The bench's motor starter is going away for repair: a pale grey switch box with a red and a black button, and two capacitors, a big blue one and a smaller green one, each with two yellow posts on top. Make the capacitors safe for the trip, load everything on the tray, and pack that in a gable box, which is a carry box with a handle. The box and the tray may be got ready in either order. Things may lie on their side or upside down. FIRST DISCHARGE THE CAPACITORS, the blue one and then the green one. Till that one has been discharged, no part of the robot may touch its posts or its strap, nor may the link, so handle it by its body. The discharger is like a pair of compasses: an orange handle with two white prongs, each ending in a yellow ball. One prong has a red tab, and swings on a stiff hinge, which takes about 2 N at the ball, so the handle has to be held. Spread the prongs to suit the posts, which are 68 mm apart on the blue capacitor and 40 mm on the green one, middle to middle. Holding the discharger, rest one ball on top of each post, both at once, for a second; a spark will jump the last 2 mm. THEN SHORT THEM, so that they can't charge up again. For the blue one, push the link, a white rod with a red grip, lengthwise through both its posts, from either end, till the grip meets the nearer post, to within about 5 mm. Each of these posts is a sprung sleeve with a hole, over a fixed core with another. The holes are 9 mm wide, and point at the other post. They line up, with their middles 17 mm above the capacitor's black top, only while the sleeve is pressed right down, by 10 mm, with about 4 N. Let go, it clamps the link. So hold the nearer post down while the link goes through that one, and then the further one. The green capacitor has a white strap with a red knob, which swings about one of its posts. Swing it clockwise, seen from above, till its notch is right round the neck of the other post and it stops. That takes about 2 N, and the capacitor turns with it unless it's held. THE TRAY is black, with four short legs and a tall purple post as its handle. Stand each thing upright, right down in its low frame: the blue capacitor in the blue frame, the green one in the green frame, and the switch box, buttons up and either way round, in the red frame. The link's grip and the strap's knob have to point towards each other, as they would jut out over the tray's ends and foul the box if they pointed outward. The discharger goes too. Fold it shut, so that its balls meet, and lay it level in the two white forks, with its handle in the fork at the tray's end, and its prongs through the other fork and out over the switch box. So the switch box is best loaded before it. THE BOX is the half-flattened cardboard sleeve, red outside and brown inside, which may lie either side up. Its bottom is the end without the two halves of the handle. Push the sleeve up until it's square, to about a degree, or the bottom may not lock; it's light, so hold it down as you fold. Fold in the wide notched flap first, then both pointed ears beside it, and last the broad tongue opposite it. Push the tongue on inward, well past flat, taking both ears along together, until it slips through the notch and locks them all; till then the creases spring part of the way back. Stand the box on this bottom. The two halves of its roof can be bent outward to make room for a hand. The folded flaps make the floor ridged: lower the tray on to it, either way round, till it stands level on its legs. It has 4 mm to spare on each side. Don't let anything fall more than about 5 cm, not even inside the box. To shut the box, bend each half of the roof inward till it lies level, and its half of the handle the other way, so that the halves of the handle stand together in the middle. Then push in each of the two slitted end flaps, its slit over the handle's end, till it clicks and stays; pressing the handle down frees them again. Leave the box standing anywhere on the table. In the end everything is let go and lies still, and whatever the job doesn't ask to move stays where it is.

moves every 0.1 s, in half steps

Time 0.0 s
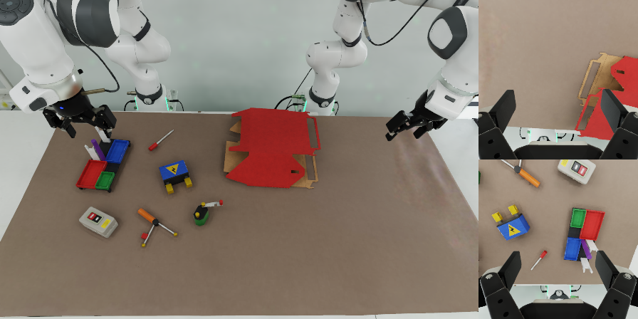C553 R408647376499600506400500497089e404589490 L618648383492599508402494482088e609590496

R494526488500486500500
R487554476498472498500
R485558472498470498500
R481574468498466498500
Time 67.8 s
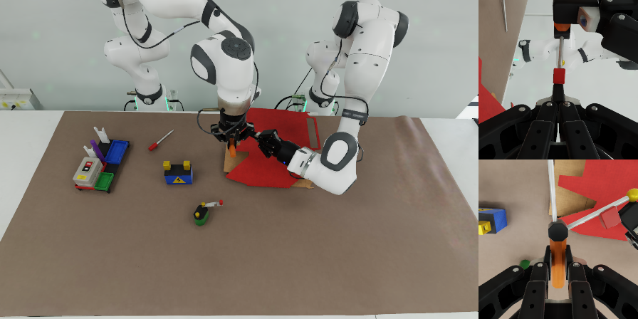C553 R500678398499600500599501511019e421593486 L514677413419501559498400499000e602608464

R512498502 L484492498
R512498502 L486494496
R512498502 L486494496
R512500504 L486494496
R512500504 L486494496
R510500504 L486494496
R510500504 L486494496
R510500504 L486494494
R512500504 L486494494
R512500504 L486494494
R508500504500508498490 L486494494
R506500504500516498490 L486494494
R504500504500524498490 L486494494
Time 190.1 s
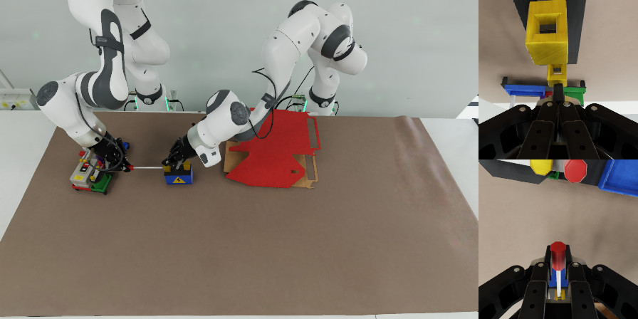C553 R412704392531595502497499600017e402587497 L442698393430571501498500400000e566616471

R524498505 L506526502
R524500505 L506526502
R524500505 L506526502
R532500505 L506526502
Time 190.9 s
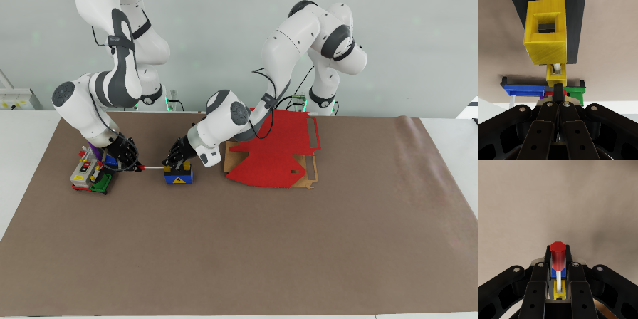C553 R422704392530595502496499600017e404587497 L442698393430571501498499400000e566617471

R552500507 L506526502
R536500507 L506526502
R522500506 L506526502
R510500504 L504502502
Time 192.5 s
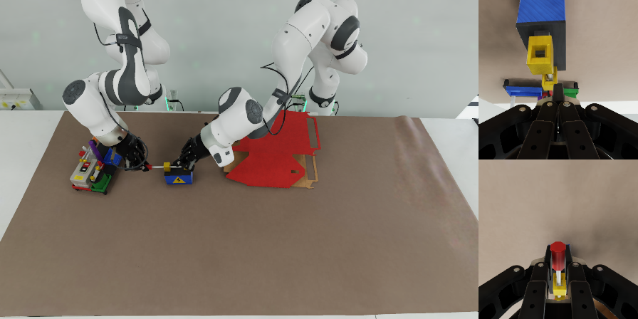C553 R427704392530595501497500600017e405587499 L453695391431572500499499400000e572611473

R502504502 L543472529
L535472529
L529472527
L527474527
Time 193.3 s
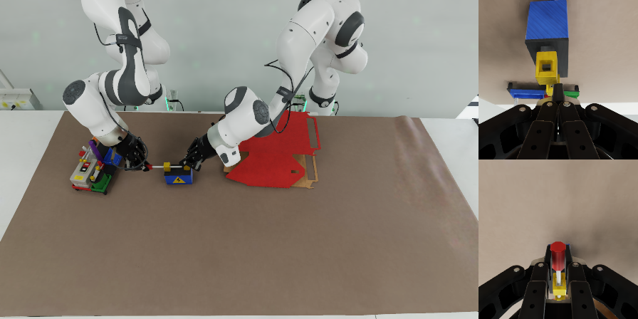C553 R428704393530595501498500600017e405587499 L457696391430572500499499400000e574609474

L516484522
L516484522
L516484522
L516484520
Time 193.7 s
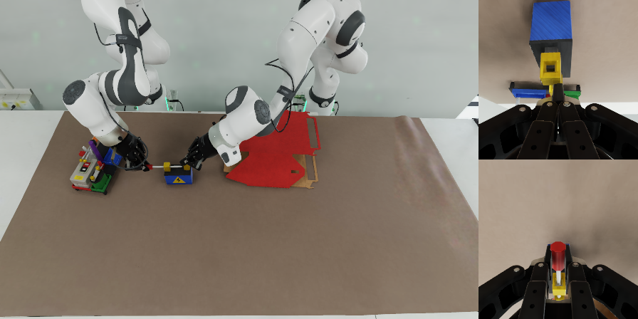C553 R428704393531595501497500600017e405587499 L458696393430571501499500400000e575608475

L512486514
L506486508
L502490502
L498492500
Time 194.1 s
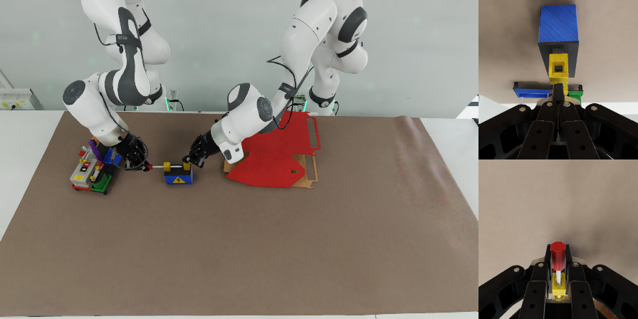C553 R428704393531595501497500600017e405587499 L459695394430572501498500400000e576606476

L498492498
L496492498
L496490498
L496490498
L496492498
L496492498
L496492498
L496492498
L496492498
L496494498
L496494498
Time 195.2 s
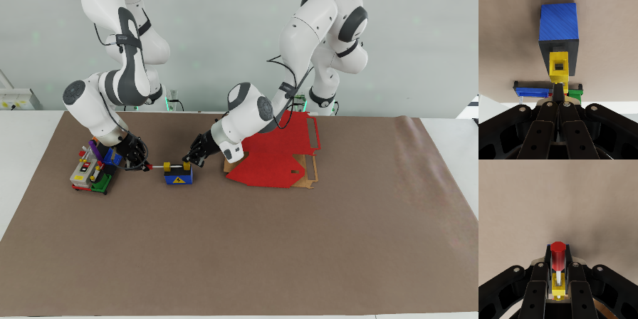C553 R428704393531595501497500600017e405587499 L459694395430571501499500400000e576606476

L498496498
L498498498
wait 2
L496508498
L496518498
L498528498
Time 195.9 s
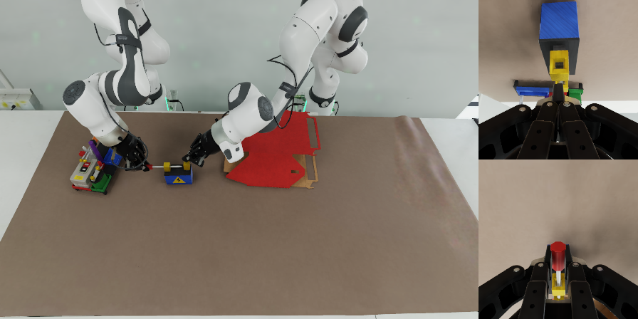C553 R428704393531595501497500600017e405587499 L459694395430571501498500400000e576606477

L500540498
L500550496
L500554494
L498544492
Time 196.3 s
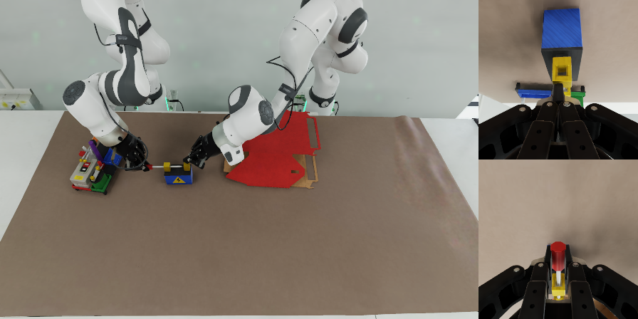C553 R428704393531595501497500600017e405587498 L460697395429570502497501400000e576607476

L498540492
L498534492
L498532492
R506498500498500502490 L498532492
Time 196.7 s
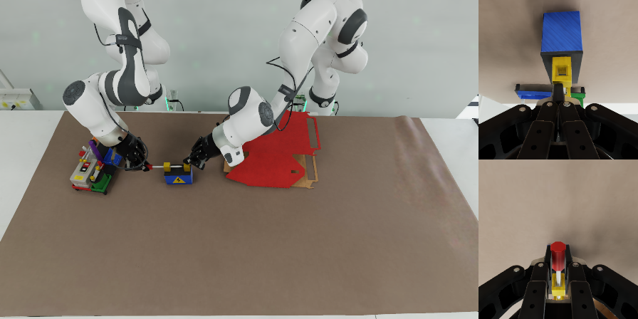C553 R427704393531595501497500600017e405587498 L460698395429570502498501400000e576607475

R512498500 L500530492
R520498500 L500528494
R526498501 L502526494
R530498501498500504490 L502528494
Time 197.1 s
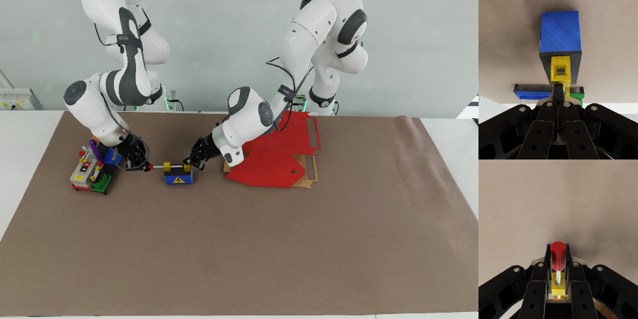C553 R428704393530595501496500600017e405587498 L459698395429570502498500400000e576607475

R532498501 L502528494
R534498501 L502528494
R536498501 L502528496
R536498503 L502528496
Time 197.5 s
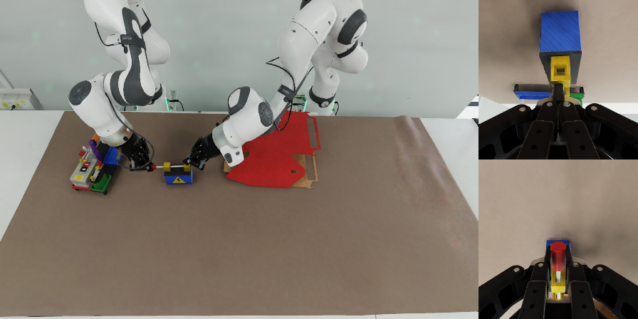C553 R431704393530595501495500600017e405587498 L459698395429570501498500400000e576607475

R538498503 L502528496
R538496503 L502528496
R536496501 L502528496
R534496501 L502528496
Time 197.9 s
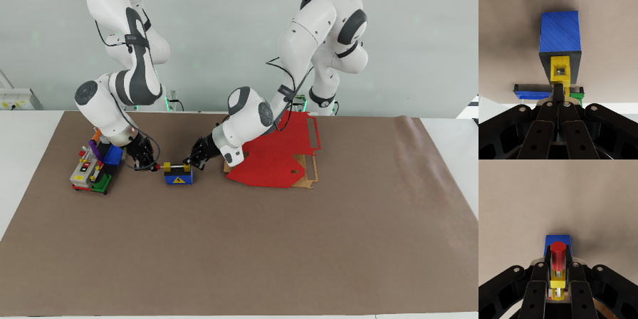C553 R435704393530595501495500600017e406587498 L459698395429570501498500400000e576607475

R534498501 L502528496
R530498501 L502528496
R524498501 L502528496
R518498500 L502528496
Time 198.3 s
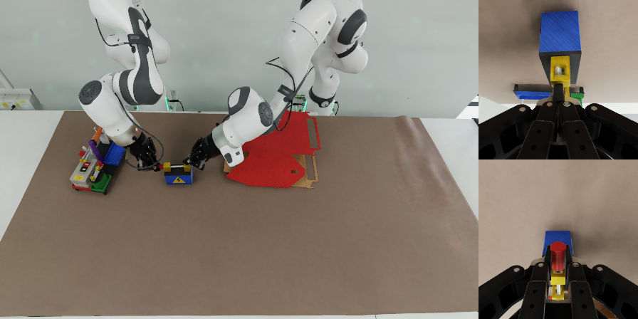C553 R437704393530595501495500600017e406587498 L459698395429570501498500400000e576607475

R516498500 L502528496
R512498500 L502528496
R508498500 L502528496
R508498500 L502528496
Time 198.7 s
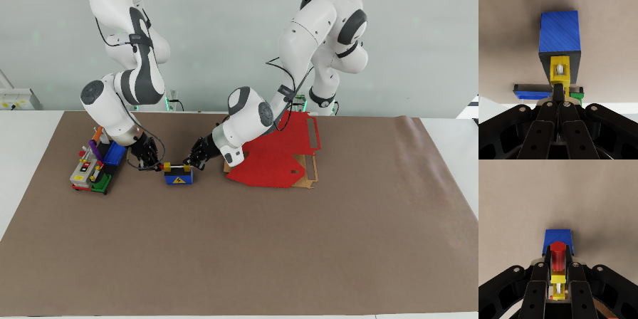C553 R438704393530596501497500600017e406587498 L459698395429570501498500400000e576607475

R508498500 L502528496
R506498500 L500528496
R506498500 L500528496
R506498500 L502528496
R506498500 L502528496
R506498500 L500528496
R506498500 L500528496
R506498500 L500528496
R506498500 L500528496
R506498500 L500528498
R506498502 L500528498
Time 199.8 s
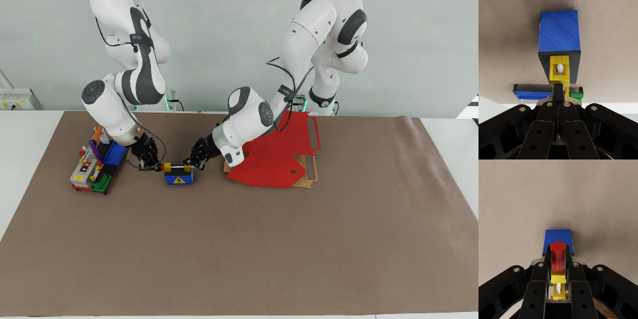C553 R438704393529596500497500600017e407587498 L460698395429570501498500400000e576607475

R506498502 L500528498
R504498502 L500528498
R504498502 L500528498
R504498502 L500528498
R504498502500500502519 L500528498
R504498504500500502519 L500528498
R504498504500500502519 L500528498
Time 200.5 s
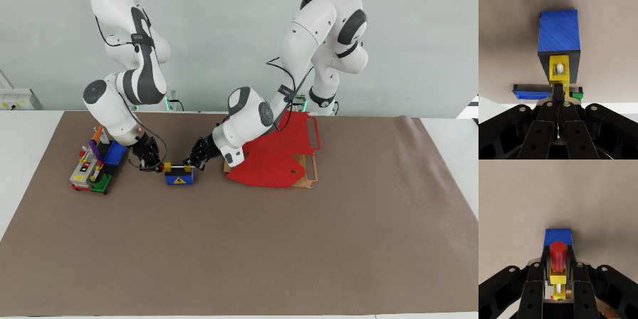C553 R439704393529596500497501600030e407587499 L460698394429570501499500400000e576607475

R500498502500500502512 L500528498
R486498500 L500528498
R478498498 L500528498
R476498497 L500528498
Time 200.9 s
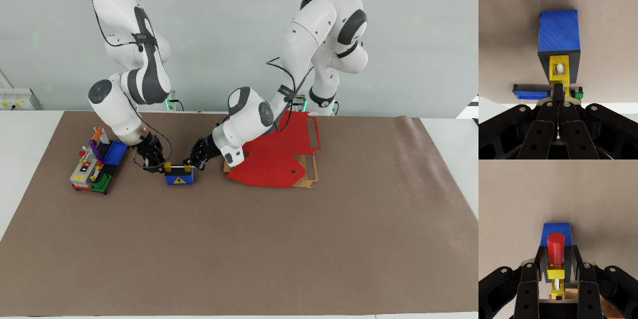C553 R442704394529596501497500600036e407587499 L460698394429570501499500400000e576607475

R476498497 L500528498
R476498497 L500528498
R476498497 L500528498
R478498498 L500528498
R486472500 L500504500
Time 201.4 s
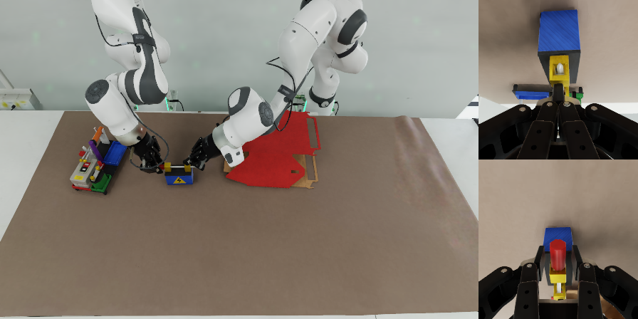C553 R439704393528596500498501600036e407587499 L460698394429570501499500400000e576607475

R494444502 L498482500
R502436504 L500470502
R508432506500498502500 L502458502
R520446508500498510515 L516462504500500500500
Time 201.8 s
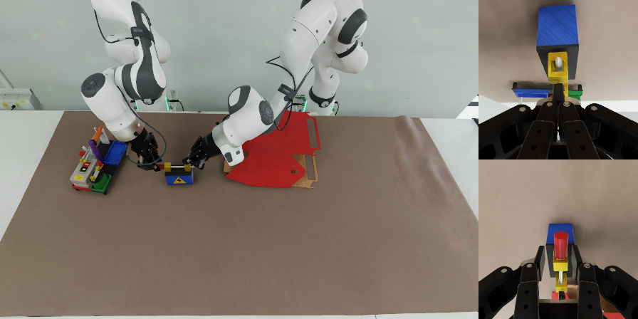C553 R438698392527596499497502600036e407587501 L459696394428570500498499400000e576607475

R534460509502498516515 L530464507498500500500
R546474511502498520531 L560472507496502504514
R554484509504498520519 L586476512492504508500
R552490509504498520516 L604480516490506510500
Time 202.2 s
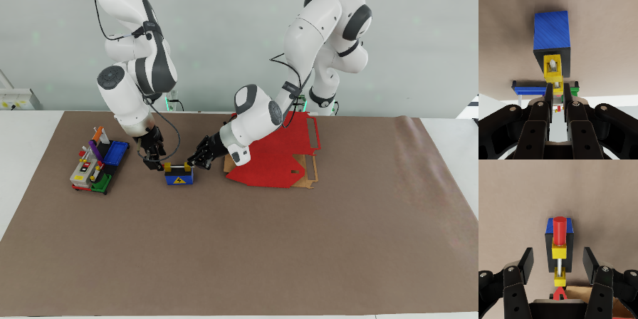C553 R442696393518598499496502600063e408587503 L464695393427568499498497400013e579605477

R538492505504500514500 L586482520492504506491
R542498501504500516505 L586480524492506506493
R548506499504500520505 L583478526492506508494
R558512497503498526505 L593480526490506510500
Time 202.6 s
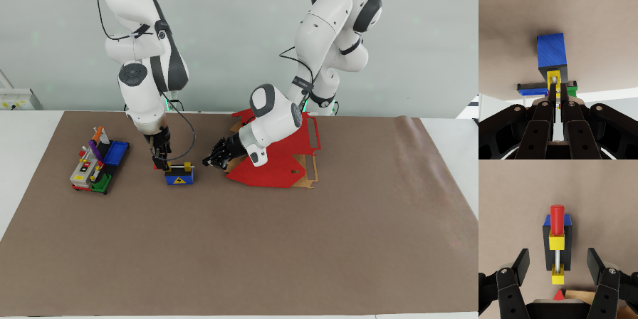C553 R447696394506600498496502600072e410587502 L478695393423564496497491400007e585600480

R554510497504498518500 L576480524492504508500
R540506497506500510500 L580480524492504508500
R520500494506500504500 L582478524490506510500
R508496494 L592478522490506512500
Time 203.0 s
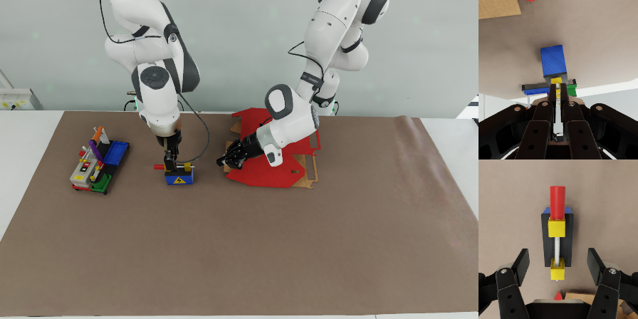C553 R452698394500600498495502600072e411588499 L490695394420560495496485401007e590596484

R508494496 L574478520492506508500
R508494498 L578478520492506510506
R508494498 L580476520490506510506
R508496498 L592478520488506512506
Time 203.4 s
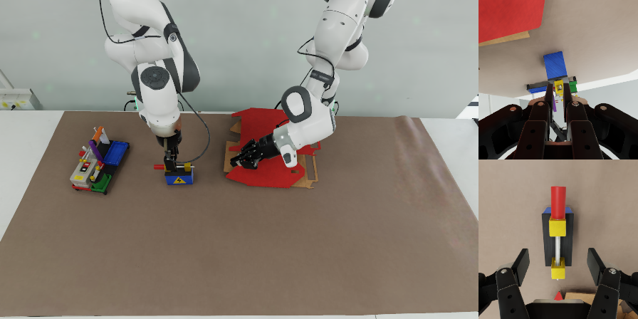C553 R452697394500600499495501600072e411588498 L501696394418556494494480402013e594594488

R508500498 L574478518492504510500
R506502500 L576476518492504510500
R506502500 L578474520490504512500
R506500500 L588476520488504514500
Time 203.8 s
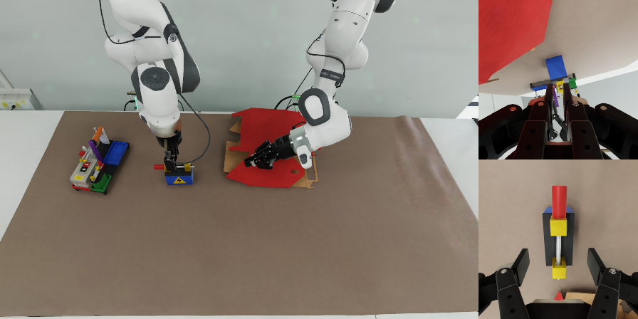C553 R453697393500600500495500600072e411588497 L513696394415552492493475404013e598592490

R506500500 L570476519492504512500
R506500500 L574476518492504512507
R506500500 L576476518490504512507
R506500500 L586476518488506514506
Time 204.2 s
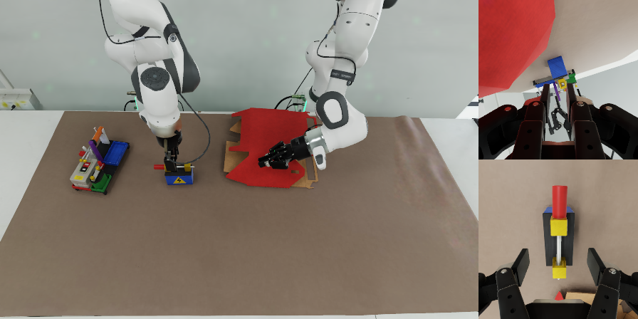C553 R453697393500600500495500600072e411588497 L525696395412547491493469405020e601591492

R506500500 L568476517492504512500
R506500500 L570476517492504512500
R504500502 L574478518490504512500
L586478518488506512500
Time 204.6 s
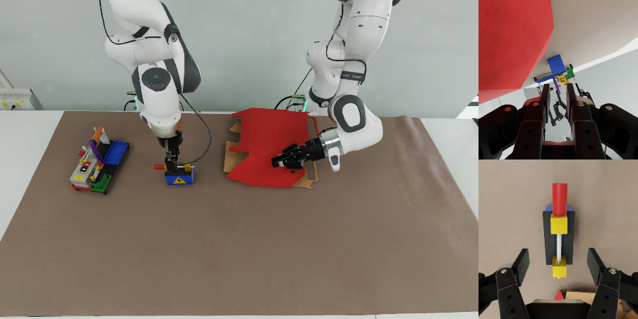C553 R453697393500600500495500600072e411588497 L536695395410541490494464407020e604591493

L568480517492506510500
L572480520492506508506
L576484524492508508506
L587486526490510508506
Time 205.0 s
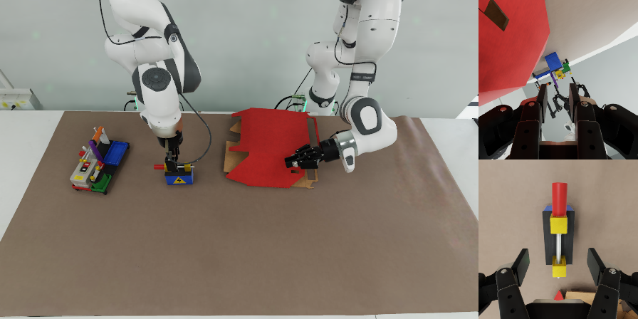C553 R453697393500600500495500600072e411588497 L548694395407536488496458409026e607591492

L570488523492510506500
L574492522492510508500
L574494522492510508500
L586500522492512510500
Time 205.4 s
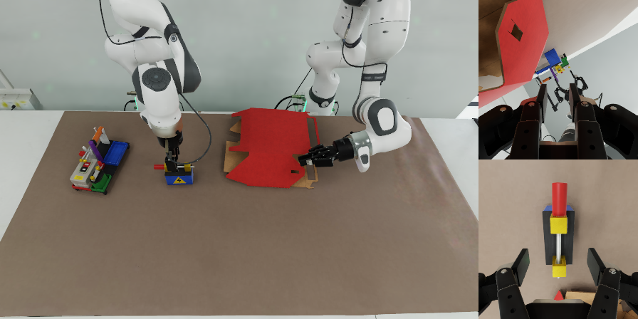C553 R453697393500600500495500600072e411588497 L559693396406531487497452412026e610591492

L568502517496510508500
L572510516494510508500
L572516512494510508500
L582522510492510510500
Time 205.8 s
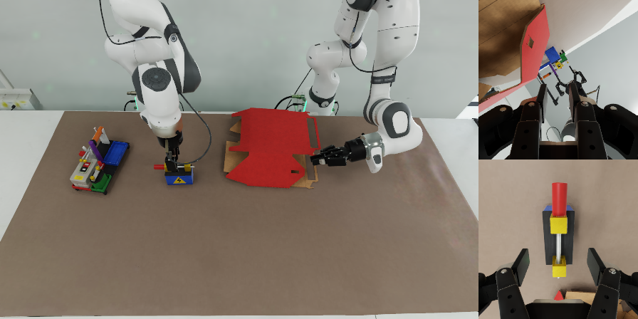C553 R453697393500600500495500600072e411588497 L570695398404525486499448415026e613592489

L566518507494510508500
L570522507494510508500
L574524508494512508500
L584526508492512508500
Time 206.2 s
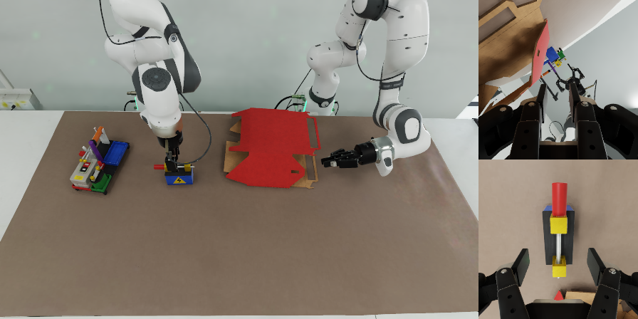C553 R453697393500600500495500600072e411588497 L581698398403520485501443418026e618595484

L568520507494510508500
L566522507494510508500
L562524509494512508500
L546518511498512504500
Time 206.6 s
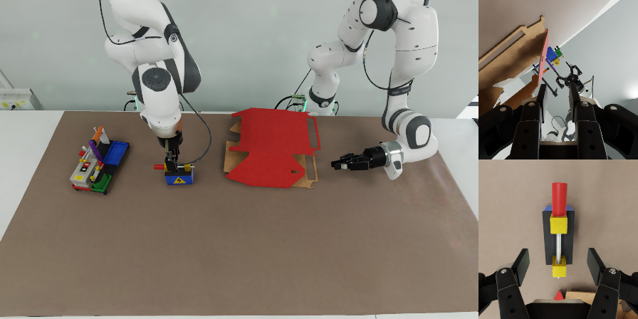C553 R453697393500600500495500600072e411588497 L591701398403516484503439421026e623599478

L530522511498512504500
L514526512500512504500
L494528514500512502500
L484526514502510502500
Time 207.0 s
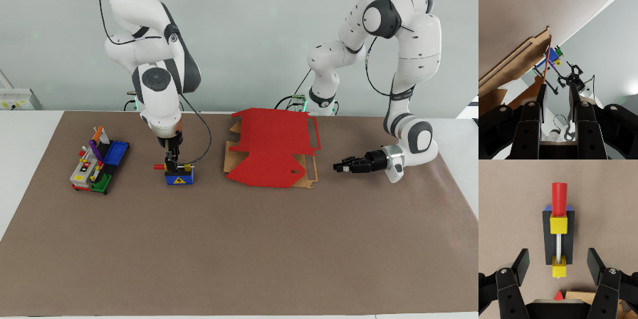C553 R453697393500600500495500600072e411588497 L593705398402514484504437422026e625602475

L478522512502510500500
L476516507504508500500
L478514506504508500500
L480514504502506498500
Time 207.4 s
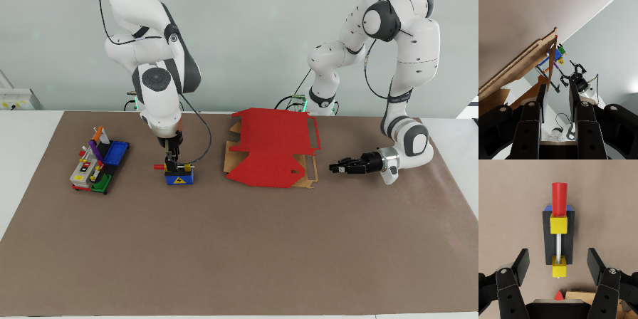C553 R453697393500600500495500600072e411588497 L590708399402513486503437422026e625603473

L480516504
L480516502
L480514502
L484510502
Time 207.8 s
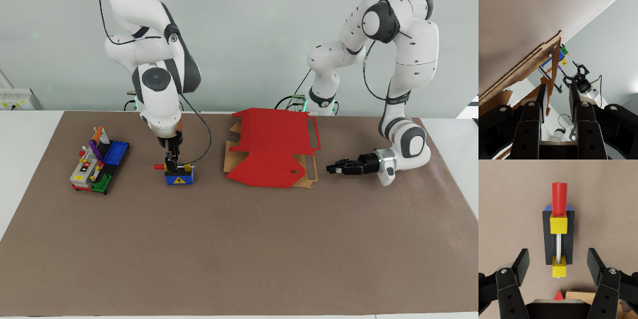C553 R453697393500600500495500600072e411588497 L588710399402513487502437422026e625604472

L488506502
L492504502
L494502502
L494502500
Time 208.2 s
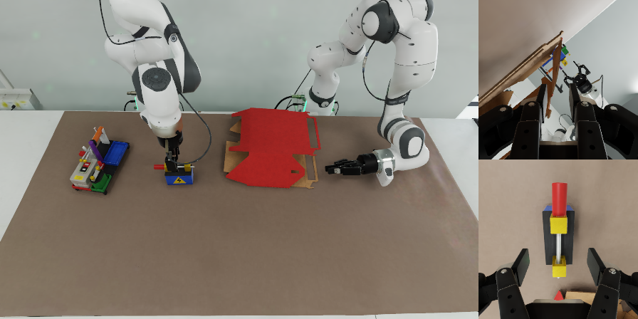C553 R453697393500600500495500600072e411588497 L587710400402513488501437422026e625604472

hold
hold
hold
L504500500
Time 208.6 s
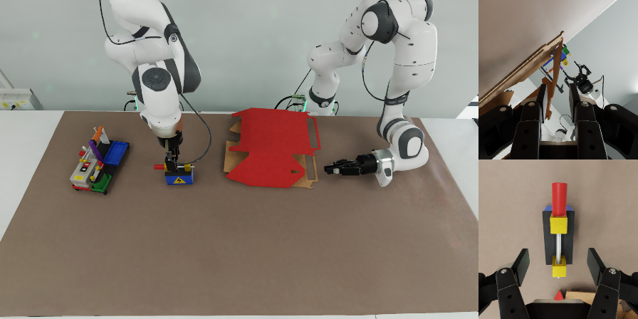C553 R453697393500600500495500600072e411588497 L587710400402514488501437422026e624604471

hold
hold
hold
hold
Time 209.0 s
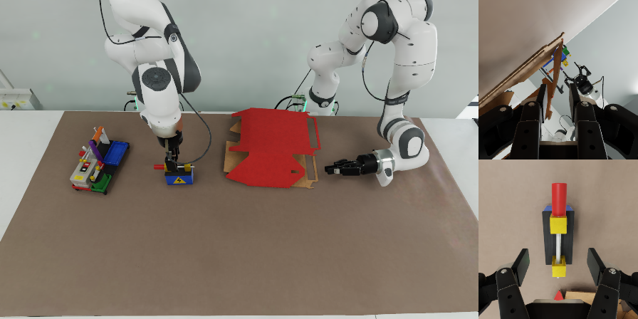C553 R453697393500600500495500600072e411588497 L587711400402514488501437422026e624604471

hold
hold
hold
R504524498
R506542498
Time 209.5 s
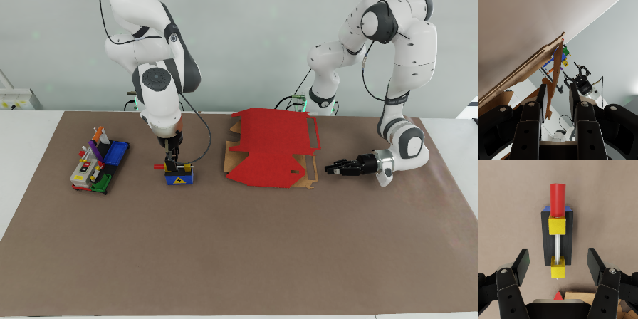C553 R453697394500600500495500600072e411588497 L587711400402514488501438422026e624604471

R506544496
R508552492
R508552486
R508552484
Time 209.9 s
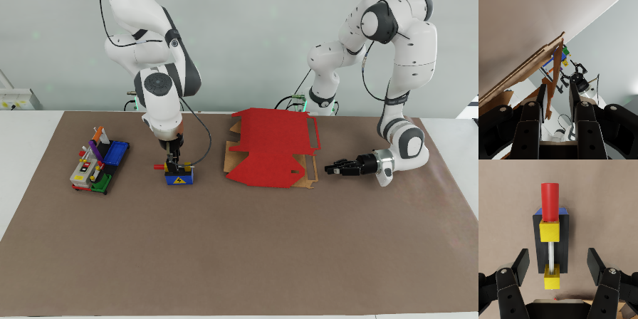C553 R453703396499600501495499600072e411588496 L587711400402514488501438422026e624604471

R508548482
R508540482
R508536482
R508534482
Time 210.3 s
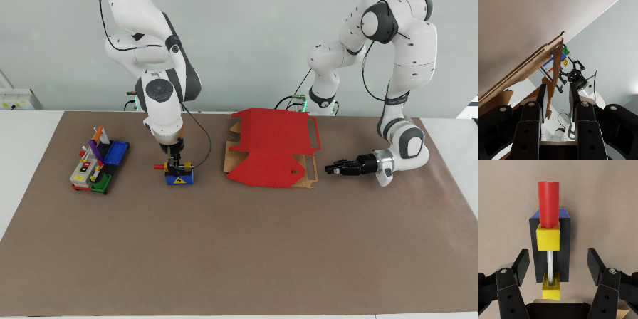C553 R453707396499600501495499600072e411589494 L587710400402514488501438422026e624604471

R508534482
R508534482
R508530482
R508526482
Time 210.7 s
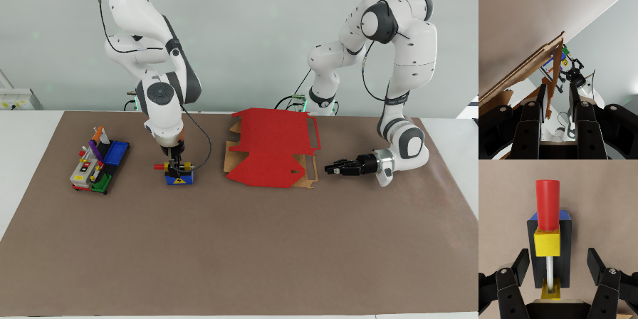C553 R453710396499600501495499600072e411589493 L587710400402514488501438422026e624604471

R508520482
R506518482
R506516482
R506516482
R506516482
R506516482
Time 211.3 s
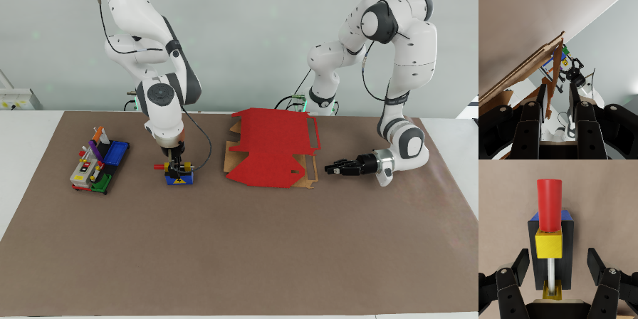C553 R453710395499600500495500600072e411589492 L587710400402514488501438422026e624604471

R506514486
R506510488
R504504492
R504498492
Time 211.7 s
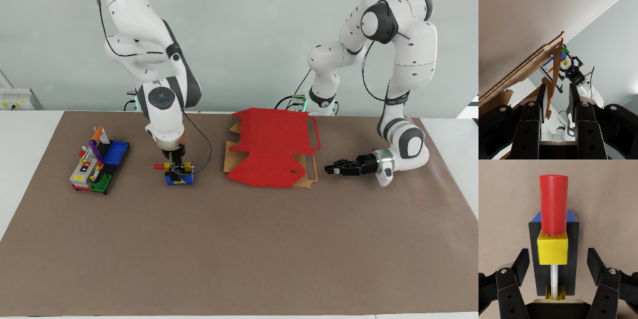C553 R453713394500600500495500600072e411590490 L587710400402514488501438422026e624604471

R504494492
R504494492
R504494492
R502494492
R502494492
R502494492
R502496494
R502496494
R502496494
R502496494
R502498496
R502498496
R500498496
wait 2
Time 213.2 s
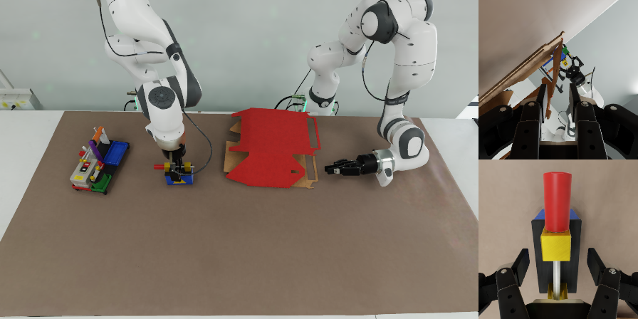C553 R454712394500600500495500600072e411590490 L587710399402514488501438422026e624604471

hold
hold
hold
hold
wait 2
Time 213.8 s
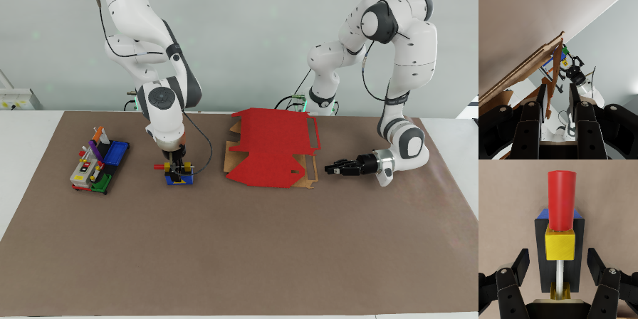C553 R454712393500600500495500600072e411590490 L587710399402514488501438422026e624604471

hold
hold
hold
hold
R500500502500498500460
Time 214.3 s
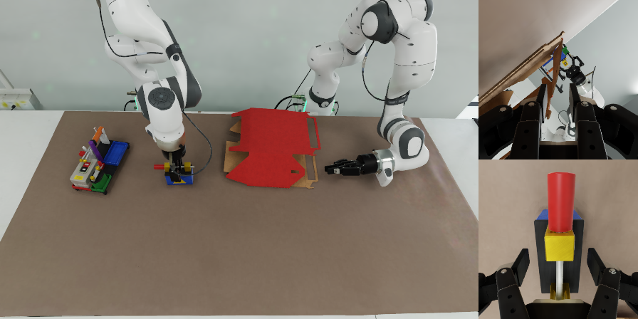C553 R454712393500600500495500600072e411590489 L587710399402514488501438422026e624604471

R500500502500498500460
R500500502500498500460
R500500502500500500460
R500500500500500500460
